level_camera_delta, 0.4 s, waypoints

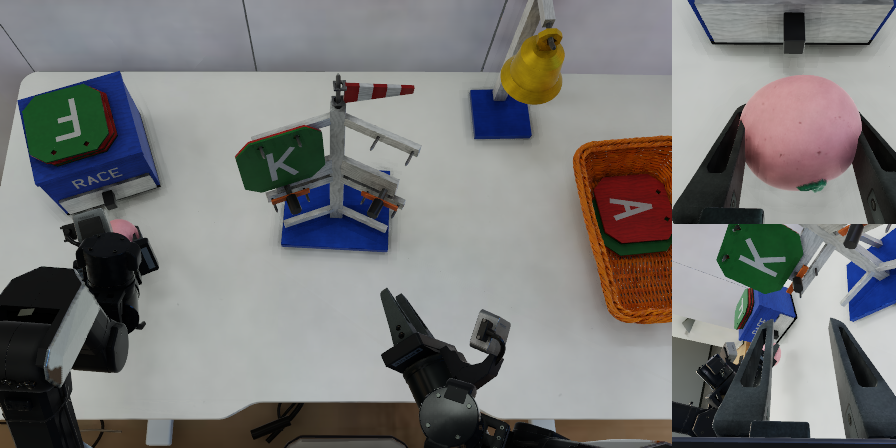R 72 795 211, -36 19 91, 53 85 3, 36. L -333 975 358, -27 57 77, 94 -1 33, 59. Camera 1035, 0 93 36, 100 0 0

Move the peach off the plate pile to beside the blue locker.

R500500500500500500499 L501531498500499500490
